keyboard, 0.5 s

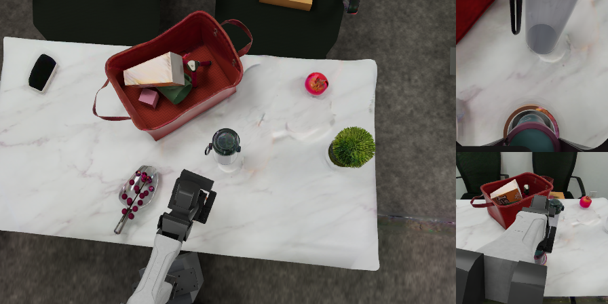R -105 1441 86, 19 87 46, 93 0 -38, 68. Camera 1534, 0 99 17, 100 0 0

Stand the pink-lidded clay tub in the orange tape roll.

> x6
